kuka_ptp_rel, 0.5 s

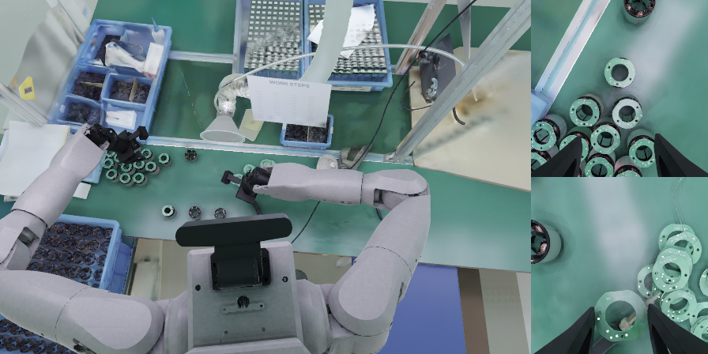R joints -57 -40 94 108 -71 -53 -12, 437 18 80, 11 33 -94, 91 -41 -4, 42. L joints 64 66 -84 -84 27 25 55, 605 386 157, 12 -34 -93, -94 -34 0, 55. Camera 39 -44 1306, 35 -2 -94, -9 -100 -1

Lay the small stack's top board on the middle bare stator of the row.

R: PTP_REL {A1 -0.94, A2 6.19, A3 1.84, A4 -0.65, A5 -7.80, A6 0.51, A7 -8.89}
R: GRIP(37.1)
L: GRIP(56.1)
